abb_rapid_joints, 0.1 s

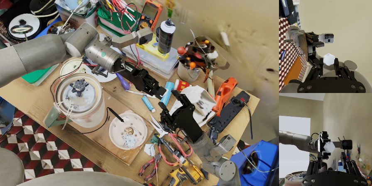R joints 11 9 -34 -76 44 -31 60, 383 81 331, 16 80 58, 98 -21 1, 43. L joints -52 66 65 -91 -138 66 -24, 377 115 358, -3 -100 -8, -3 -8 100, 23. Camera 126 11 937, 35 23 -91, 55 -84 0
T_ROB_R: MoveAbsJ [11.5,9.4,-33.5,-75.9,44.1,-30.9,59.6], vmax, fine, tool0;
T_ROB_R: g_MoveTo 42.5;
T_ROB_L: MoveAbsJ [-51.9,66.2,65.4,-90.9,-137.8,66.1,-24.4], vmax, fine, tool0;
T_ROB_L: g_MoveTo 22.8;

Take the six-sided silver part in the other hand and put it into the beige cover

T_ROB_R: MoveAbsJ [10.7,10.4,-33.4,-78.4,44.1,-30.0,58.7], vmax, fine, tool0;
T_ROB_R: g_MoveTo 41.7;
T_ROB_L: g_MoveTo 12.3;
